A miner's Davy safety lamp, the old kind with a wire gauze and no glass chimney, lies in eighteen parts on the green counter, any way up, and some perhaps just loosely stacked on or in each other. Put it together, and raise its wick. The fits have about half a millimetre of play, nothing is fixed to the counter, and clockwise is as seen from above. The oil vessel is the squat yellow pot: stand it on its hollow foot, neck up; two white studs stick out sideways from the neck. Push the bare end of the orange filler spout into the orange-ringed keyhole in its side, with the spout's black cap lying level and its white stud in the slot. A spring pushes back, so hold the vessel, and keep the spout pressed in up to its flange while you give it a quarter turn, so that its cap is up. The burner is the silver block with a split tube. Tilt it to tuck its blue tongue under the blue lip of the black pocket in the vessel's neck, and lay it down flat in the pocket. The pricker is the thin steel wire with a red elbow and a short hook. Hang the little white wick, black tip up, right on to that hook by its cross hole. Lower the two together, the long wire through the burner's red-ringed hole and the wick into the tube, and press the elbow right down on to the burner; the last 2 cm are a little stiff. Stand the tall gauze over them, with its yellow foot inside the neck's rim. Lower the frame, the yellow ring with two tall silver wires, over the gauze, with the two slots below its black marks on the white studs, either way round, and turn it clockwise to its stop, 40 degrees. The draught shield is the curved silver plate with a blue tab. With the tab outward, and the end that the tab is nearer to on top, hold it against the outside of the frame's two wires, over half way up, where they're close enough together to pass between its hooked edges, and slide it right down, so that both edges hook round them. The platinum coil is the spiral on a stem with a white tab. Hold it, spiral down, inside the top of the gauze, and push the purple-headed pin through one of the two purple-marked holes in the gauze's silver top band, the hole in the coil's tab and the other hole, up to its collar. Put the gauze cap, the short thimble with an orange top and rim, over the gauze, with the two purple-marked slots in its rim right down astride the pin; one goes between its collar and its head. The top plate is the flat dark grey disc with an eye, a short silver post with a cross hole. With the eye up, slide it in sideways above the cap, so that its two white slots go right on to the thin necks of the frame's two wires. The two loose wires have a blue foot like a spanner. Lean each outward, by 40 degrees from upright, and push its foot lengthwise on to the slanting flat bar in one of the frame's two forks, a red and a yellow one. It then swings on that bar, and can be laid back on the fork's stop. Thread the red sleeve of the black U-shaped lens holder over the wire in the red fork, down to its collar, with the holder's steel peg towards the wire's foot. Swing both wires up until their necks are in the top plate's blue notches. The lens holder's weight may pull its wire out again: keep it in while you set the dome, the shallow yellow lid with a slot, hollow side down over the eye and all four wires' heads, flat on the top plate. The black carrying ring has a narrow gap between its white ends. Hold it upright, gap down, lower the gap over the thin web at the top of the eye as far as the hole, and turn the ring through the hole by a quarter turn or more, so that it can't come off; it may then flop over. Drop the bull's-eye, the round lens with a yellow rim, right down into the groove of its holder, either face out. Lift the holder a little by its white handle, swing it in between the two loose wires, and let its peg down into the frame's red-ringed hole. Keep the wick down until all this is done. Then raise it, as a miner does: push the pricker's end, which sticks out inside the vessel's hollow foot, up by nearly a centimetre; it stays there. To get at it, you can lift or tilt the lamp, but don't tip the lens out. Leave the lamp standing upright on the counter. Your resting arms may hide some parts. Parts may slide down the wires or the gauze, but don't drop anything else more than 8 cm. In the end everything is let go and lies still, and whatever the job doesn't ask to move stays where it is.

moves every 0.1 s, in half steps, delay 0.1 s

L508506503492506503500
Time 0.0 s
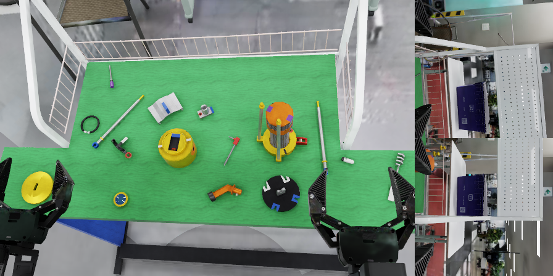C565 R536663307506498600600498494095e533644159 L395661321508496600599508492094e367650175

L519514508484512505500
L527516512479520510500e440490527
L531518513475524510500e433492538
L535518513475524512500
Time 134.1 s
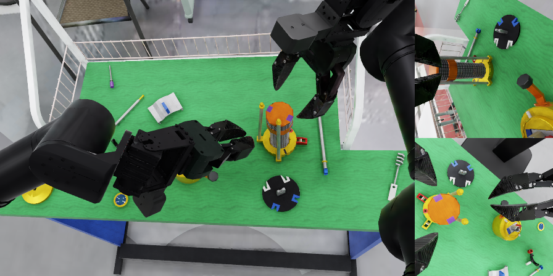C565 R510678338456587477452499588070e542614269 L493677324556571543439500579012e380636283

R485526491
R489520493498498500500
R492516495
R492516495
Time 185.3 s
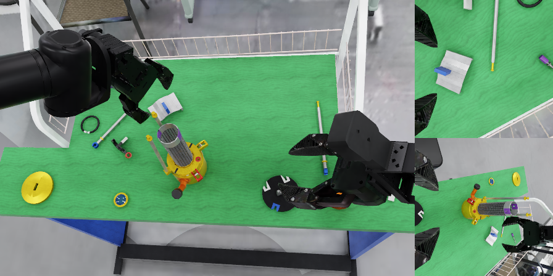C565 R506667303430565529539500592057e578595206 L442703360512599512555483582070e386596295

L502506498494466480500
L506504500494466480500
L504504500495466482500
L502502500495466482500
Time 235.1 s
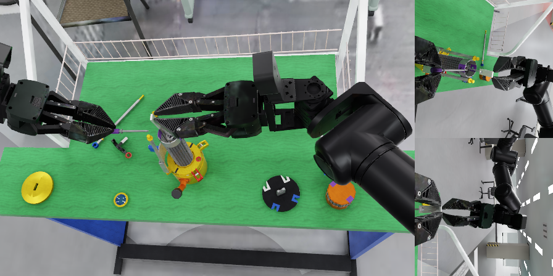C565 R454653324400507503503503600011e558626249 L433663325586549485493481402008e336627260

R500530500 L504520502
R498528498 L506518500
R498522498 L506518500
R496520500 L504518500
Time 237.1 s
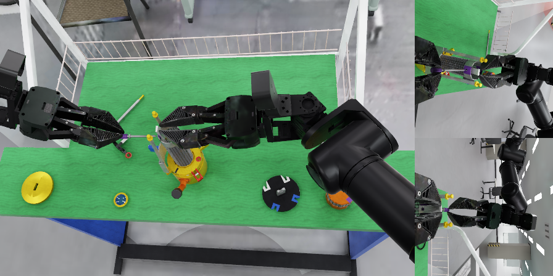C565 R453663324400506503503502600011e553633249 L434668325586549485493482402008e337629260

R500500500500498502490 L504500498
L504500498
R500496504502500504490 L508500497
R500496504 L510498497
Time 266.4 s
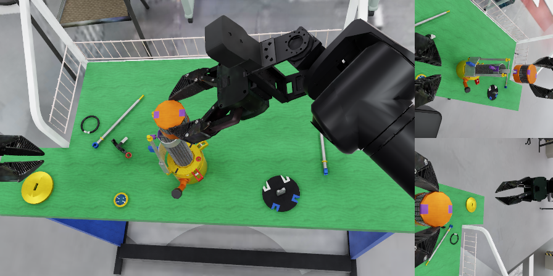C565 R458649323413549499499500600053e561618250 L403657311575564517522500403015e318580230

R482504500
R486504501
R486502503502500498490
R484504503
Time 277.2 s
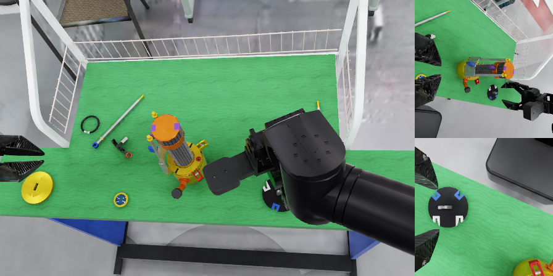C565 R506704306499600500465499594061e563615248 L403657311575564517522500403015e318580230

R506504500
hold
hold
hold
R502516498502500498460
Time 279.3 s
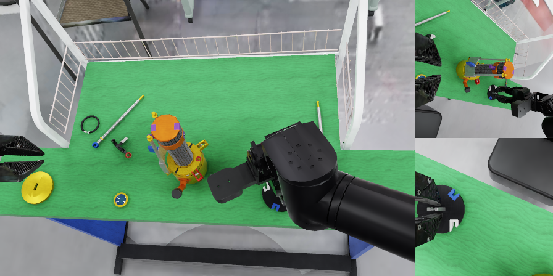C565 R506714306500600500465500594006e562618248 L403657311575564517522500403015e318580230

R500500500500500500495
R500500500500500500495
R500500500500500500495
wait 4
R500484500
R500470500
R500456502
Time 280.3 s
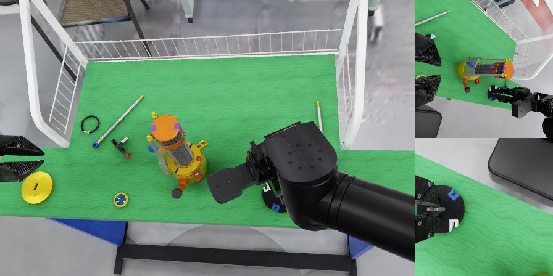C565 R507712305500600499465500594006e562617248 L403657311575564517522500403015e318580230

R500448504
R498466504
R498486504
hold
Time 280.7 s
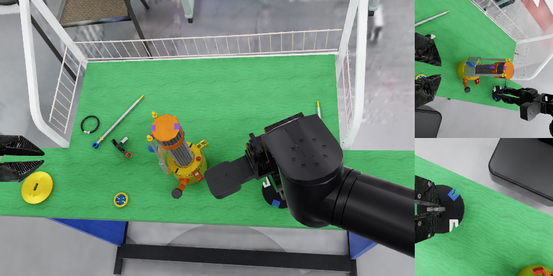C565 R507706305500600500465500594006e563615248 L403657311575564517522500403015e318581230

hold
R489472511502490498495 L523506512500508494540
R480446520506480496495 L546512524499516488540
R470434529508474495495 L559516531499518484540
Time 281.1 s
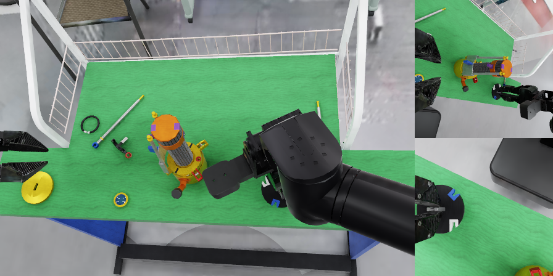C565 R505700307502600502458499591006e563613249 L408658313578561511516498401043e318590234

R470436525504472496495 L561514533499516484532
R474444524504474498495 L555512530499514484521
R476444526504476498495 L557510529501514484512
R474440526504474498495 L560514527500516482500
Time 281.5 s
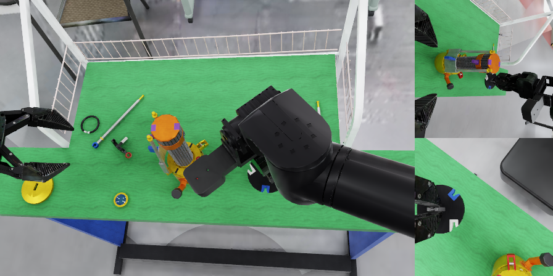C565 R499689311504600504442499581006e561609254 L420661319585552501503497400074e323614243

R472442528504476500495 L560514521499514482500
R474444526502476500495 L560512521500512482500
R470442525500474500495 L564512519502514482500
R472444524502476500495 L559514515501514484500
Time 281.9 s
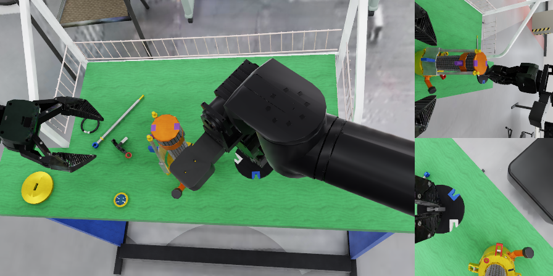C565 R492677316503600505425499567006e558604259 L435665322592539490490498401075e334632252

R472444524502476500495 L562506517500510482500
R468442523500474502495 L566500519500508478500e562556525
R468446523500478502495 L561502511500506480500e560552519
R466446521498478502495 L531502509499502488500
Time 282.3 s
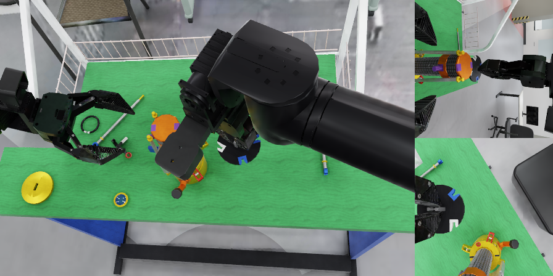C565 R486666319501600504415499552006e553599264 L447665324595526484484500401075e344640257

R459444519498472502495 L504502504
R466448521500476502495e470460527
R461454515498478502495e466458527
R459460513498476502495
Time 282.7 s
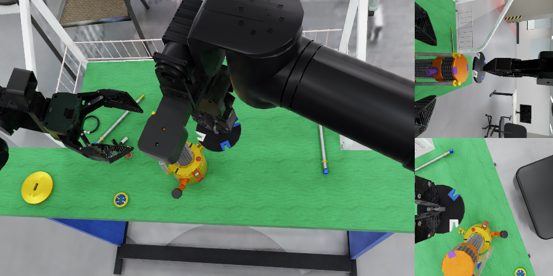C565 R478657322499600503407498537006e547595269 L447665325595526484484499401075e346642258

R459466509496478502495
R479478508498490500495
R478492506500492500495e479472510
R474500500500488498495e477470512
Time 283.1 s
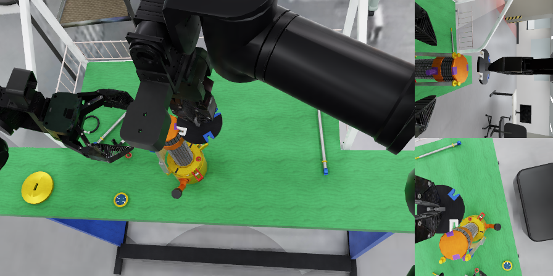C565 R472653323497600500404497527006e541591273 L447665325595525484484500401075e346642258

R476502500500488496495
R480504500500492498495
R484504499500494498495
R486502499500494498495e484480505
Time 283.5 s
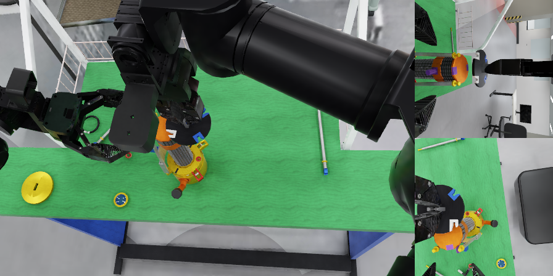C565 R467654323499600500402499519006e536587275 L447665325595525484484500401075e346642258

R488502501500494498495e482476505
R490500503500494498495
R486504499500494498495
R490502499
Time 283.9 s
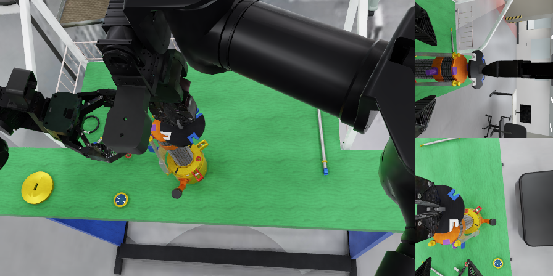C565 R464654323501600500401500515006e534585276 L447665325595525484484500401075e346642258

hold
Re498488498
Re498488498
hold
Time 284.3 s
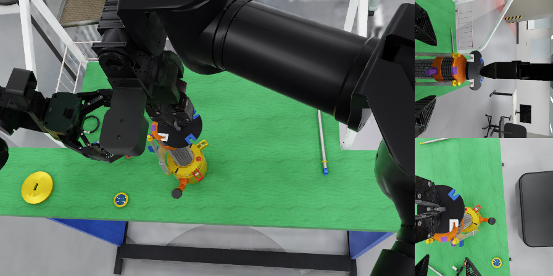C565 R464654323501600500401501515006e533584276 L447665325595525484484500401075e346642258

hold
hold
hold
L510502499500500500490
L518504499500500500490
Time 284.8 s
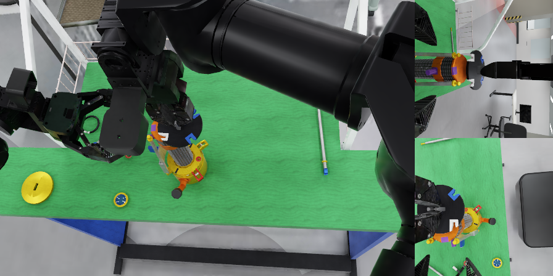C565 R464654323501600500401501515006e533584276 L448665325595525484484500401074e346643258

L522506498500500500492
L512506497
L510504497
L512506499
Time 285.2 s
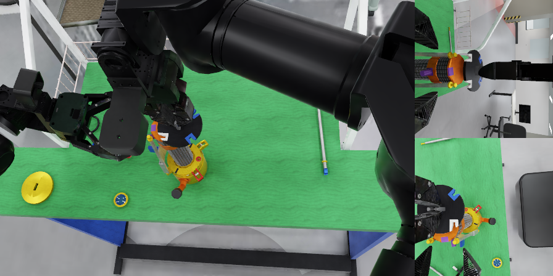C565 R464654323501600500401501515006e533584276 L451666325596525484484500401066e348644258

L516506497
L516506497
L512506497
L506504500
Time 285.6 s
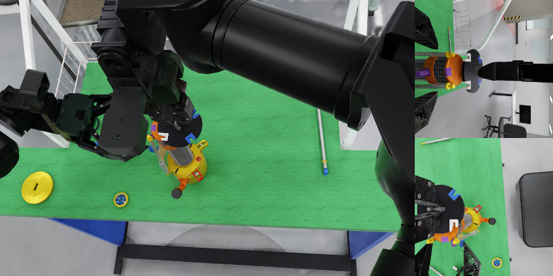C565 R464654323501600500401501515006e533584276 L453666324596525484484500401066e349644259

hold
hold
hold
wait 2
L502502500500500502460
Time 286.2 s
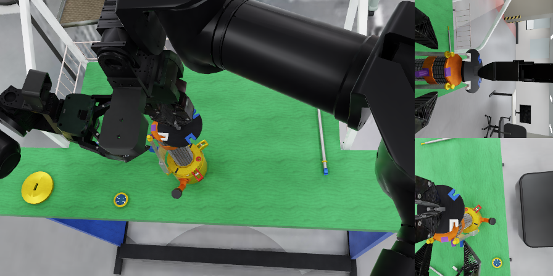C565 R464654323501600500401501515006e533584276 L453667324595525484484500401066e349644259

L502500500500500502460
L500498498502500500460
L500498498502500500460
L500498498500500500460
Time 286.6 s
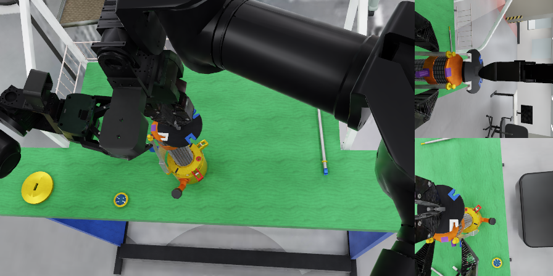C565 R464654323501600500401501515006e533584276 L454667324595526484484500401057e349644259

L500498500500500500460
hold
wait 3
R494504502
R488510505500502502495
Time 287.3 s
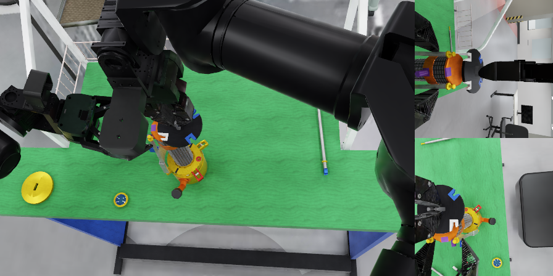C565 R463654323500600500401500515006e532584277 L454667324595526484484500401057e349644259

R486512503
R488512503
R484508503
R486506503
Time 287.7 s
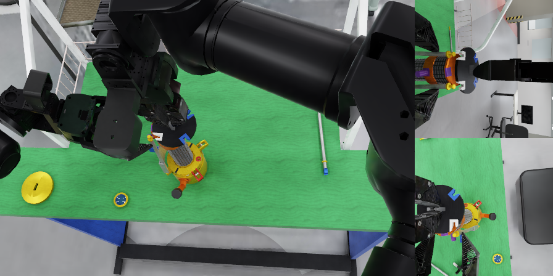C565 R460656323500600500401500515006e530584277 L453667324595526484484500401057e349644259

R490506503
R492506503e492490501
R494506500e494488500
R498502500
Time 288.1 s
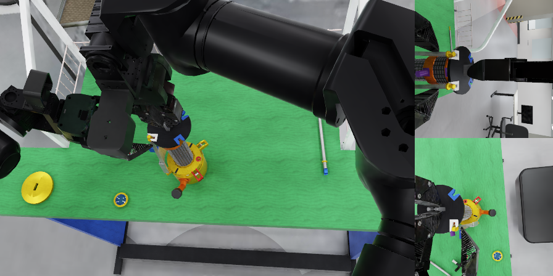C565 R458657324500600500401500515006e528584278 L453667324595526484484500401057e349644259

R498502500
R494502500
R492502501
R492502501
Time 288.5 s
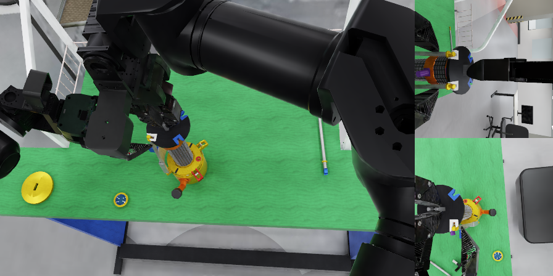C565 R457657324500600500401500515006e527583278 L453667324595526484484500401057e349644259

R492500501
R494500500
R494500500500500502495
R494500500
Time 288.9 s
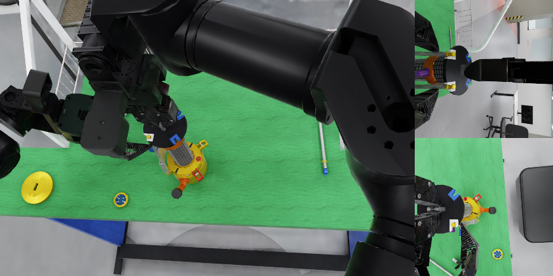C565 R456657324500600500401500515006e526583279 L453667324595526484484500401057e349644259

R496500500
R496500500
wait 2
R498500500500500500514
R500500500500500500510
R500500500500500500508
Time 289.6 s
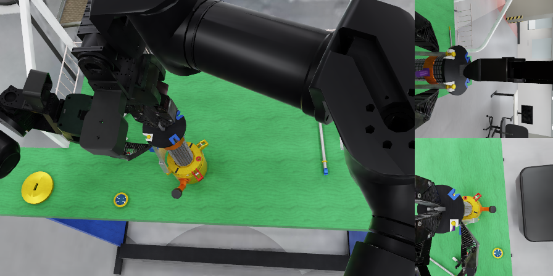C565 R456657324499600501401499515013e526583279 L453667324595526484484500401057e349644259

hold
hold
hold
R502478500
R502454500
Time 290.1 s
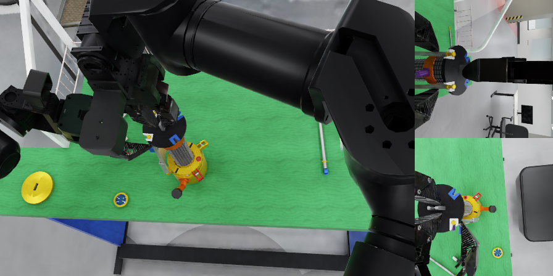C565 R456656324500600500401500515015e527582278 L453667324595526484484500401057e349644259

R506448501500506502500
R512458501500510504500
R524472498499522508500
R532480495497532512500
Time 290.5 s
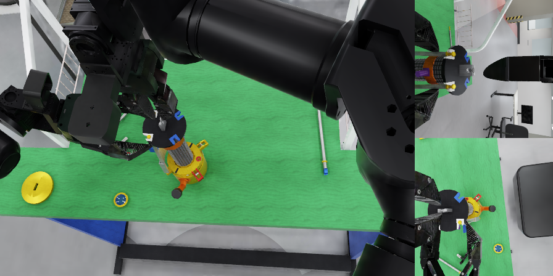C565 R459647324495600499404495528015e532580275 L453667324595526484484500401057e349644259

R538488495497536512500
R536494495497534512500
R536500495499534512500
R538504497499536510500
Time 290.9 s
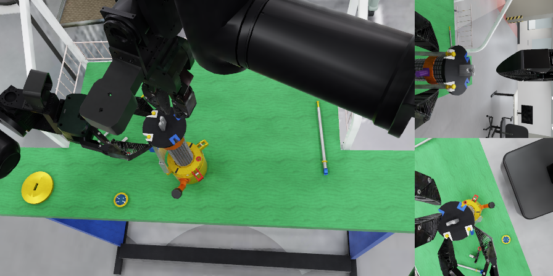C565 R466646324486599500414488549015e542580270 L453667324595526484484500401057e349644259

R540512495497536510500
R542518495497536510500
R542524497497536508500
R540530495497534508500
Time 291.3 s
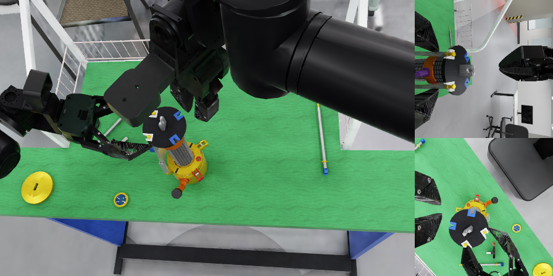C565 R474649324479598504432483571015e552581263 L453667324595526484484500401057e349644259

R542536495497536508500
R544540494497538506500
R540542493495536506500
R540542493495536506500
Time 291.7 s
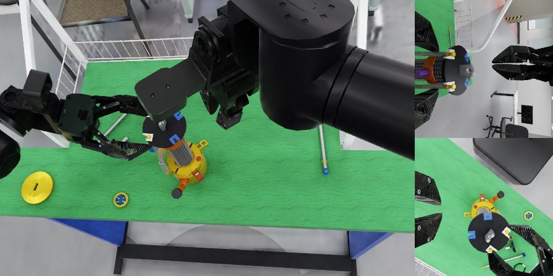C565 R484657324474596509458481589015e560585256 L453667324595526484484500401057e349644259

R542544495497536506500
R540546493497536506500
R540550493495538506500
R538550493494536504500e516534481
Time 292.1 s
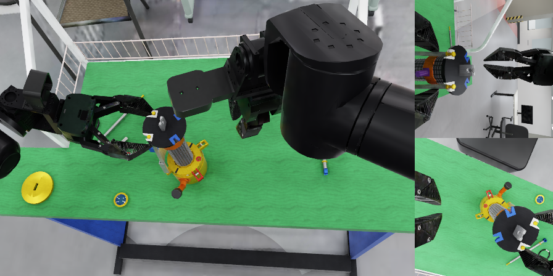C565 R491665324473595513481481596015e563589252 L453667324595526484484500401057e349644259

R538546493496536504500e514536481
R536546493497536506500
R536544493496538504500
R536546493496538504500
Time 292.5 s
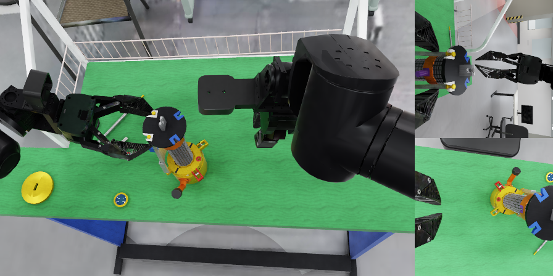C565 R500675323474595519513484598015e566596248 L453667324595526484484500401057e349644259

R533544491496536504500
R537544491494538504500
R534542493494538504500
R536540495496538502500
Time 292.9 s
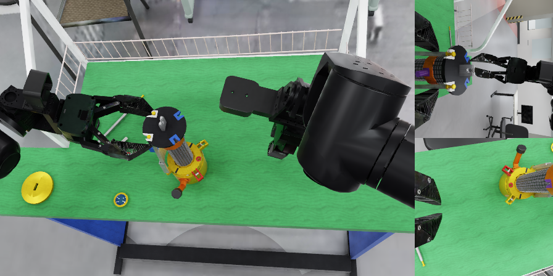C565 R506683322476595523537487592015e567600246 L453667324595526484484500401057e349644259

R536540493496538502500
R536538493494538504500
R534536493494538504500
R534534493496538502500
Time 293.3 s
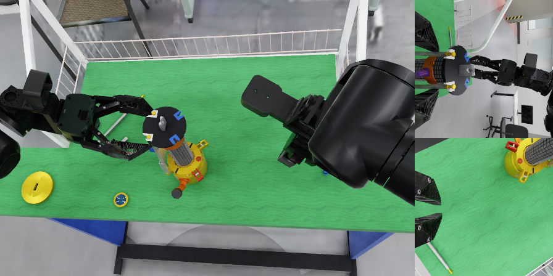C565 R513691320481595526561491579015e568606244 L453667324595526484484500401057e349644259

R533534491496538502500
R533532491494538502500
R533530491494538502500
R532530493496538502500
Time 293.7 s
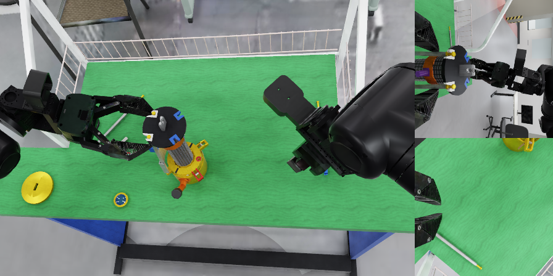C565 R519697318487595527580495559015e568610242 L453667324595526484484500401057e349644259

R529528492496538502500
R531526491494540502500
R529522492496538502500
R529520492496536502500
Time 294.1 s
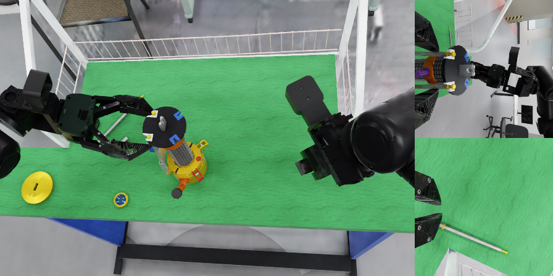C565 R524702317492596528594498534015e568614240 L453667324595526484484500401057e349644259

R517512493496522500500e501516490
R516510495498520500500e499516490
R510508495498522502500
R517510493496522500500
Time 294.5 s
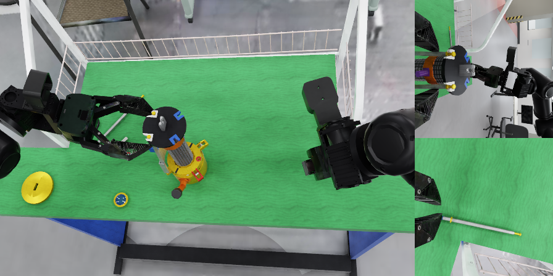C565 R527705315496596526598499518015e569616237 L453667324595526484484500401057e349644259

R512506497498514500500
R512506497498516500500
R512506495498522500500
R515506493498524500500
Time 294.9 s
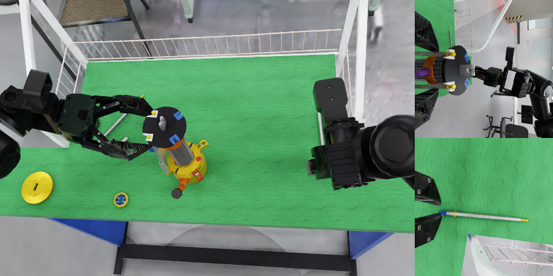C565 R530706315500597525600499502015e569616236 L453667324595526484484500401057e349644259

R511504493498516502500
R504502498
hold
hold
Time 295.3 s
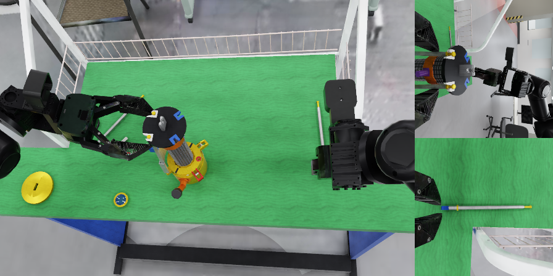C565 R531706314501597524600500497015e569617235 L453667324595526484484500401057e349644259

hold
R498512502
R498522502
R496524502
R498516498
R498512500
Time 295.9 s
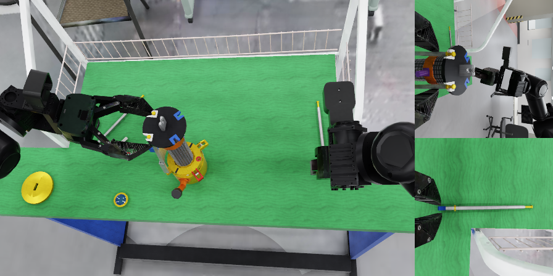C565 R531710315501597525600500497015e569618236 L453667324595526484484500401057e349644259

R500514500
R498518500
R498518500
R496516500
